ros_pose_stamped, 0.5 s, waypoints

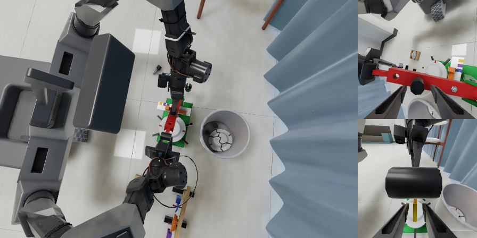R 315 -56 385, 6 76 -65, 100 -6 1, 26. L 321 74 392, -6 -66 -75, -16 74 -65, 45. Camera 365 -89 1080, -2 16 -99, 99 15 0
right_pose: {position: {x: 0.3152, y: -0.0564, z: 0.3846}, orientation: {x: -0.660, y: -0.622, z: -0.310, w: 0.285}}
right_gripper: {position: 0.0257}
left_pose: {position: {x: 0.3213, y: 0.0741, z: 0.3917}, orientation: {x: 0.063, y: -0.932, z: 0.352, w: 0.055}}
left_gripper: {position: 0.0446}

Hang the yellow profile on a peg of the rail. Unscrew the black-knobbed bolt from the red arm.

right_pose: {position: {x: 0.3151, y: -0.0518, z: 0.3798}, orientation: {x: -0.660, y: -0.622, z: -0.309, w: 0.286}}
right_gripper: {position: 0.0255}
left_pose: {position: {x: 0.3229, y: 0.0615, z: 0.3810}, orientation: {x: 0.099, y: -0.928, z: 0.352, w: 0.065}}
left_gripper: {position: 0.0436}
